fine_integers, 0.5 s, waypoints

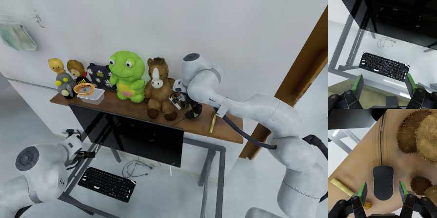R 560 -130 465, 4 -9 -100, 88 48 -1, 72. L 353 431 420, 51 -1 -86, -3 -100 0, 88. Camera -76 39 1141, 70 -2 -71, -6 -100 -3
55964,-12984,46536,15620,26316,-872,7154,35334,43106,42000,30232,-495,8386,8760

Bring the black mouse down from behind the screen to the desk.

55444,-12563,43311,16040,26348,-533,7160,35334,43106,42002,30232,-496,8387,8760
